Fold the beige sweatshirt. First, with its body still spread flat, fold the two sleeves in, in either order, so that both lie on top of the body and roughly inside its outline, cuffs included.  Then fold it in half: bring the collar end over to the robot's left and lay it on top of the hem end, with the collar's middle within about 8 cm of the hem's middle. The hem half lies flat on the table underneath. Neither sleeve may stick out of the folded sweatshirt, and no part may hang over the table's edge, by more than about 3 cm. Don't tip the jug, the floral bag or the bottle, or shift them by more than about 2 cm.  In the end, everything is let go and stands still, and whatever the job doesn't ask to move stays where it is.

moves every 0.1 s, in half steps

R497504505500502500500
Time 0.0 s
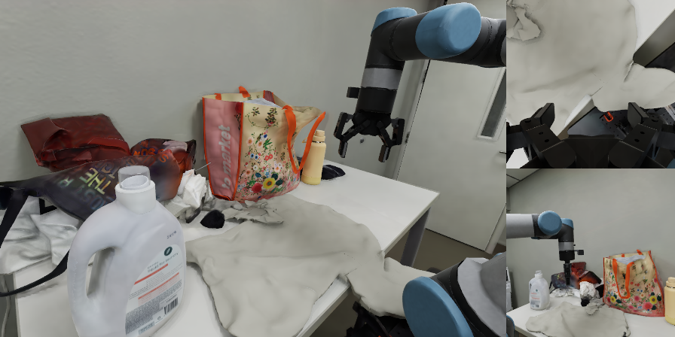C519 R569538393498600498600501490085

R489514520500508500500
R476528540500516500500
R460550565499526498500
R442572587499538498500
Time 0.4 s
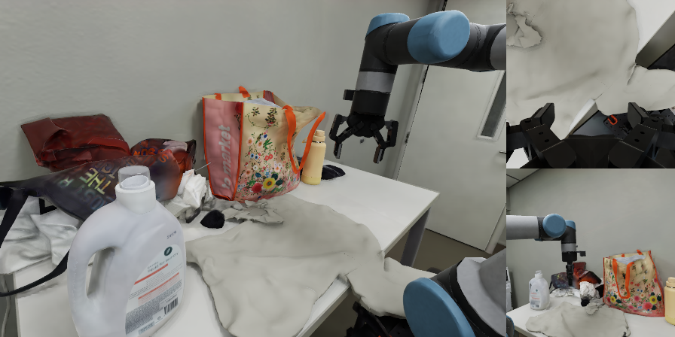C519 R567541398498600499599501484085

R426598604499548498500
R410622613499556498500
R396644617499562498500
R386664612499564498500
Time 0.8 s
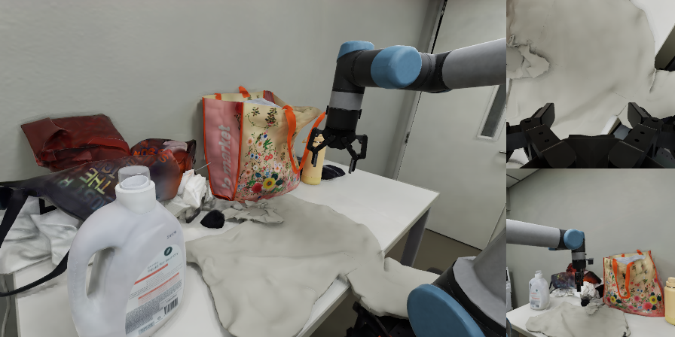C519 R557554412499600499593501463085

R381678601499566498500
R381686584499566498500
R386688566499564498500
R395682549499560498500
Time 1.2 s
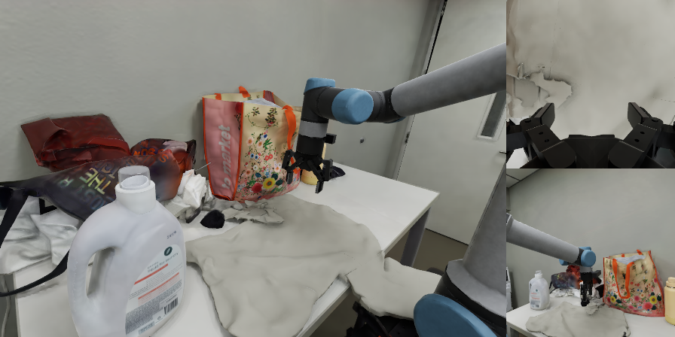C519 R542574424499600500579501439085

R407666533499552498500
R424640520499542498500
R445608510499532498500
R465572502499520498500
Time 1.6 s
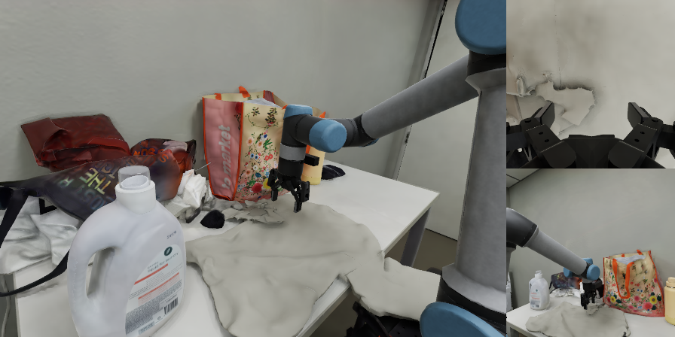C519 R533591427499600500566501425085

R480544497499512498500
R493526496
R496516495
R500512494
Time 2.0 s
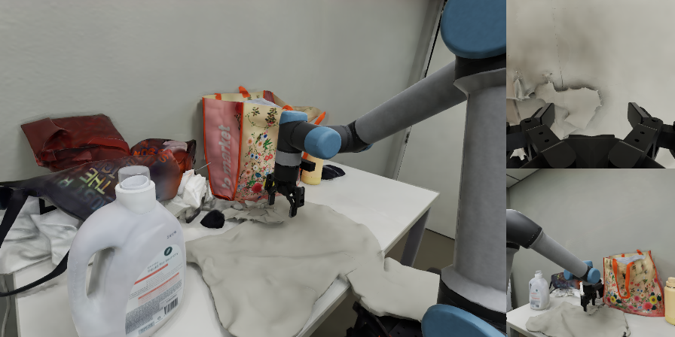C519 R531594428500600501563501423085

R500510494
R500508494
R501504496
hold
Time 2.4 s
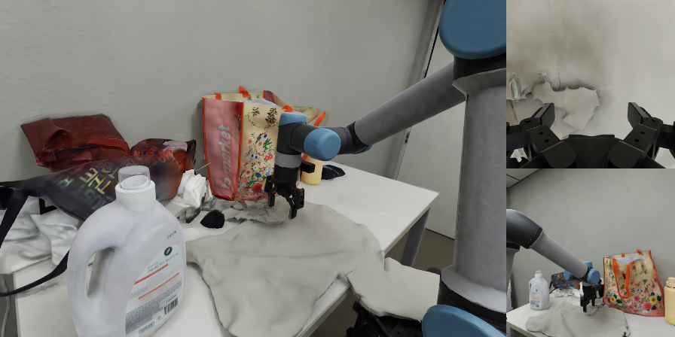C519 R531595427500600500563500423085

hold
hold
hold
R500500500500500500460
R499502498500500500460
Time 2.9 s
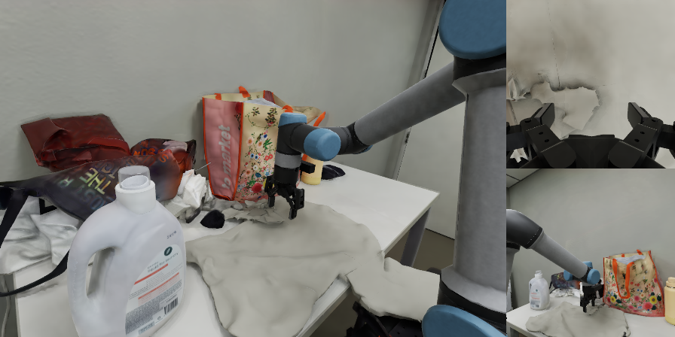C519 R531596427500600500563500423085

R499504498500500500460
R499504496
R497506497500500500460
R497506497500500500476
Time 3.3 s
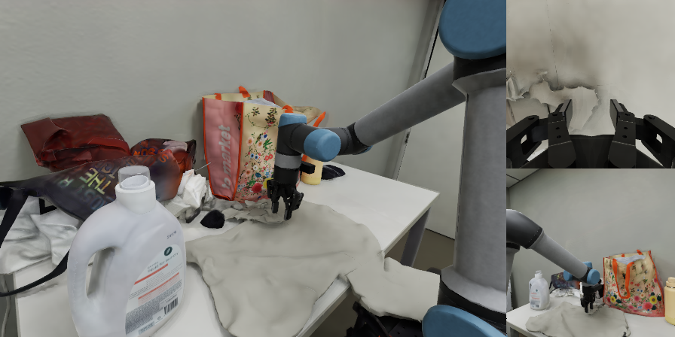C519 R531596426500600500563500423045

R497506497500500500487
R497506497500500500487
R497508497
R497508497
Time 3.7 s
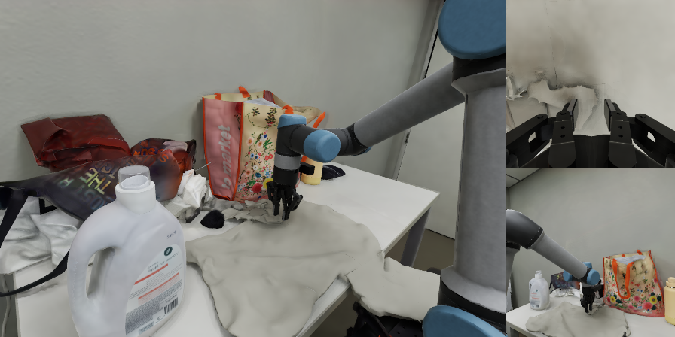C519 R531597426501600500563499423032

R497508497
R497508497
R497508497
R497508497
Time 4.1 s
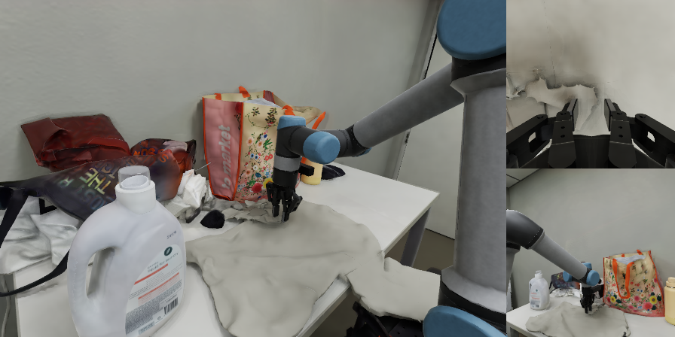C519 R530598425501600500563499423032

R497508497
R499508496
R499508498
R499508498
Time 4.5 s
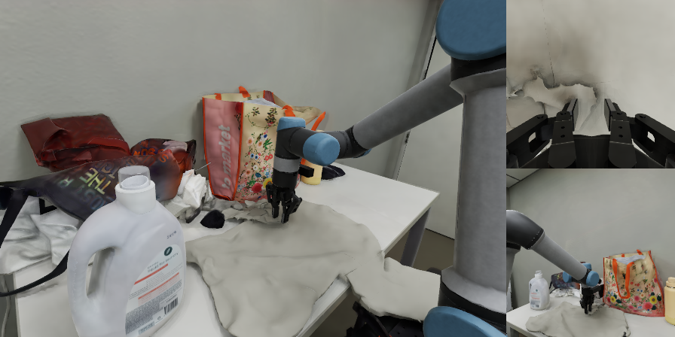C519 R530598425501600500563499423032

R498508501
R498508501
R498508501
R498510501
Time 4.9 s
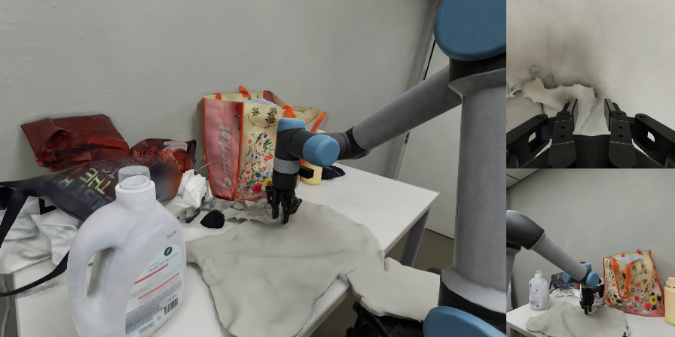C519 R530599425501600500563499423032

R500510500
R500510500
R500508500
R500508500
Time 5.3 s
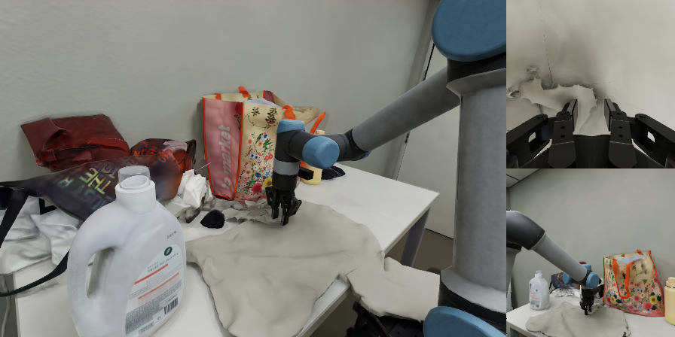C519 R530600425501600500563499423032

R498508501
R499508502
R499510502
R500500500
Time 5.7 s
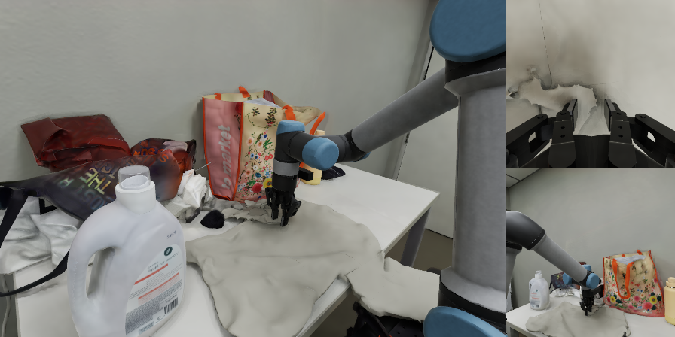C519 R530601425500600500563500423032

R500500500
hold
hold
R500498500
R500496500
R500496500
R500496500
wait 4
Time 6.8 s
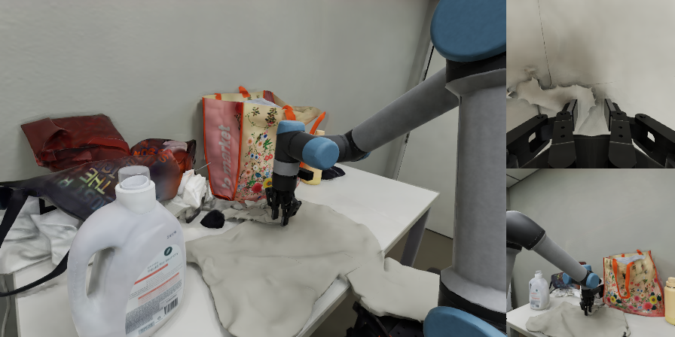C519 R530601425501600500563499423032

R499498502500500500468
R499498502500500500468
R499500502500500500468
R500500500
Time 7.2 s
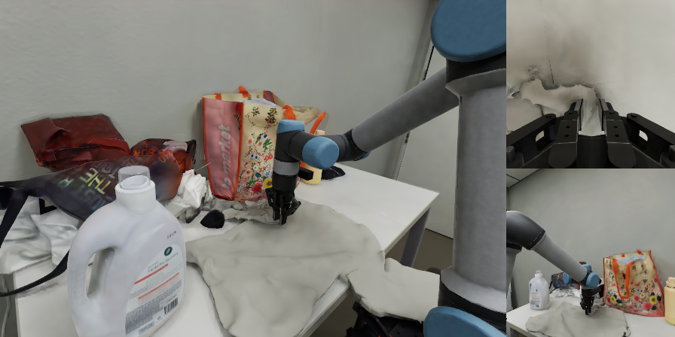C519 R530601425501600500563499423019

R500500500500500500481
R500502500500500500494
R500502500500500500494
R500502500500500500494
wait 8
R509466489
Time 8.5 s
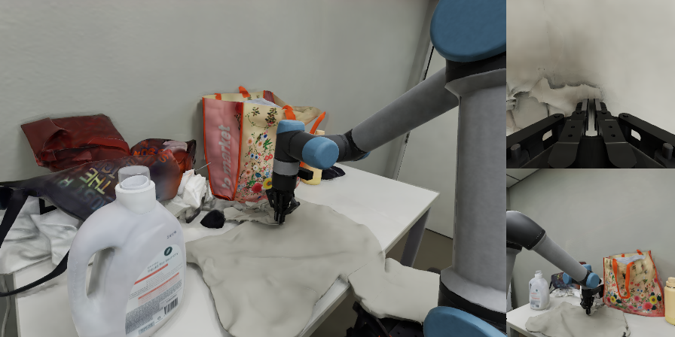C519 R530601425500600500563500423006

R517432480
R533404462500506500494
R545388448500512500494
R557384436500518500494
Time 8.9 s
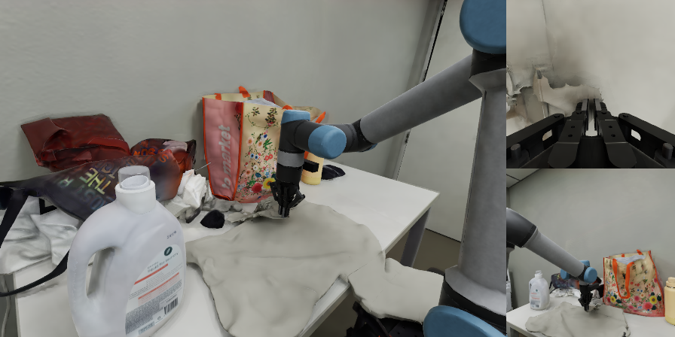C519 R532593422501600500563499422006

R565384427500522500494
R552412441500518500494
R536440459500512500494
R523464477500508500494
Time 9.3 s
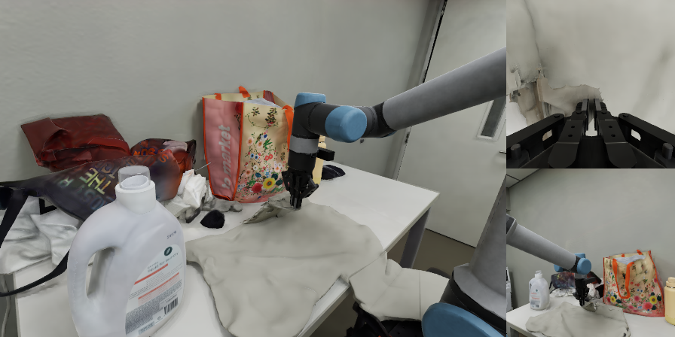C519 R539580414501600500556499417006

R513482488
R507490496
R506494498
R504496499
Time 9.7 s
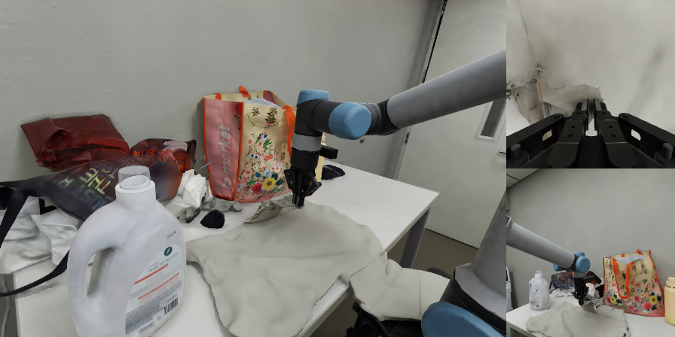C519 R540579413501600500555499417006

hold
hold
hold
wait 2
R497514490500504500494
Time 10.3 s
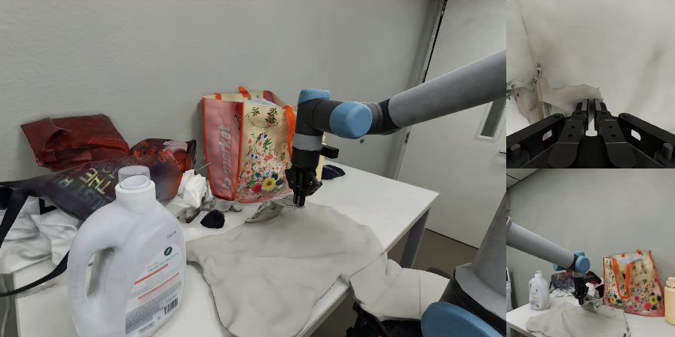C519 R540578413501600500555499416006

R494544466500514500494
R493582433500526500494
R493612402500538500494
R496624385500544500494
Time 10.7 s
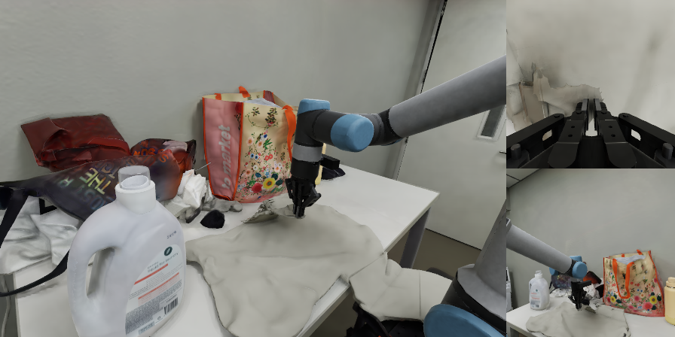C519 R540586407501600500546499411006

R499610394500538500494
R500578421500528500494
R500548450500516500494
R500526471500508500494
